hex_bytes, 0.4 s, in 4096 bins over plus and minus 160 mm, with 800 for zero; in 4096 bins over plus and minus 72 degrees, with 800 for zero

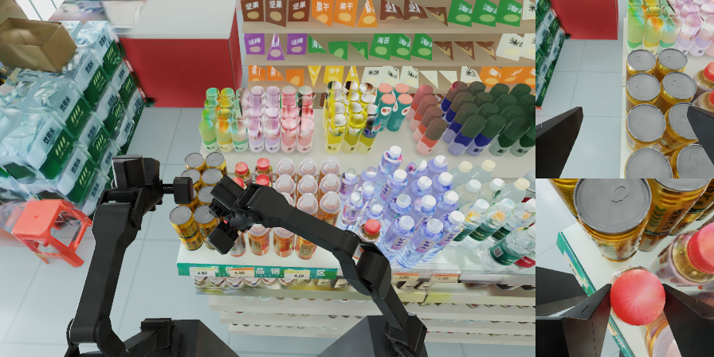R -120 773 379, -41 88 25, 56 3 83, 36. L -285 658 445, 1 64 77, 100 0 -2, 86. Camera 943, -2 82 57, 100 2 0

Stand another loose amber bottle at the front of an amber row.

8047FE78780080080057F800800800800800800000
